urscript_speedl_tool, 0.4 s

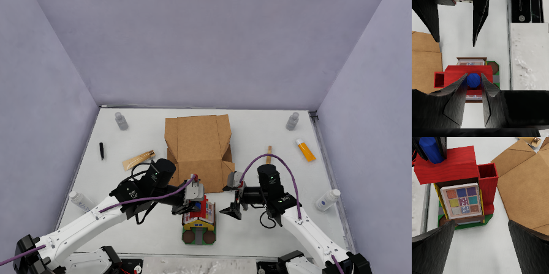R 55 836 299, -93 35 13, 16 4 99, 80. L -32 775 257, 85 52 -3, -3 -1 -100, 20. Camera 980, -1 83 56, 100 1 0

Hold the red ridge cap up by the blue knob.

speedl(in_tool([0.014, 0.096, -0.033, -0.28, -0.20, 0.36]), a=5) # right
rq_move(51) # right
speedl(in_tool([-0.054, -0.001, 0.032, 0.00, 0.00, 0.00]), a=5) # left
rq_move(255) # left
